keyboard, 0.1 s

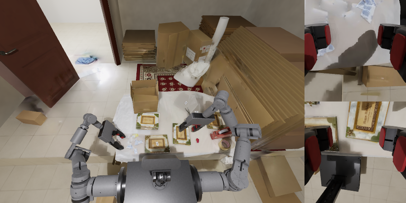R 329 997 509, -16 98 13, 99 15 5, 106. L -281 1227 477, 49 86 -12, -1 -13 -99, 106. Camera 1256, 1 77 64, 100 -2 0

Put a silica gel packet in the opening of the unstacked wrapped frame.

R> x1 L> a6 s1
